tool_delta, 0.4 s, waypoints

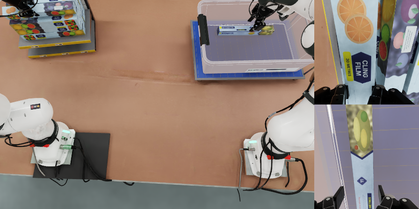R 529 1030 832, -21 98 2, 0 2 -100, 64. L -580 858 778, 25 93 26, -12 -24 96, 37. Camera 1142, 0 94 33, 100 0 0

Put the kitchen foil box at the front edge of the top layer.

R507503518501501499499 L503509510499497500463
